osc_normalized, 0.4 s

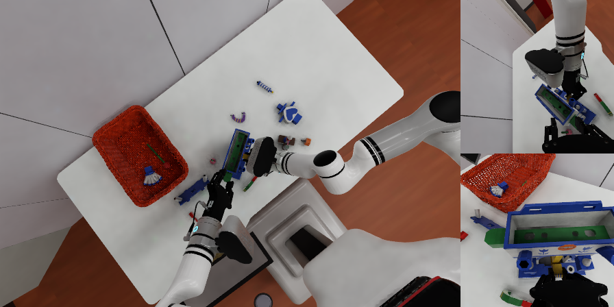R 391 -1 68, 40 28 -87, 56 -83 -1, 16. L 379 98 221, 40 -61 -68, -82 10 -57, 39. Camera 381 80 825, 8 -6 -100, -61 -79 0

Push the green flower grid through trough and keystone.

[0.016, -0.003, 0.008, 0.001, -0.004, -0.005, 1.00, -0.034, 0.050, -0.097, -0.287, 0.220, 0.293, -0.23]
